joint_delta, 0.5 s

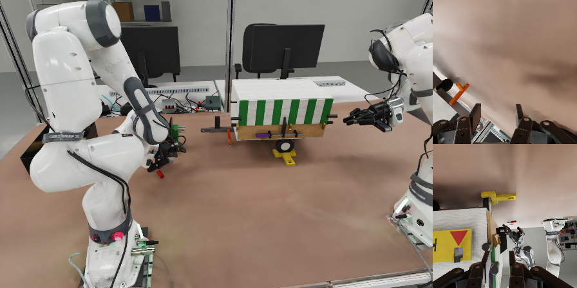R joints -128 -40 99 -140 80 64 23, 407 -453 201, 4 95 -32, -100 5 3, 25. L joints 22 16 -34 -151 -138 143 -50, 449 328 60, 53 -62 -58, 23 77 -60, 48. Camera -546 287 723, 84 -11 -53, -13 -99 1

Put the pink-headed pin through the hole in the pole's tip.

R495502501502498495499500 L544333556399511634583507
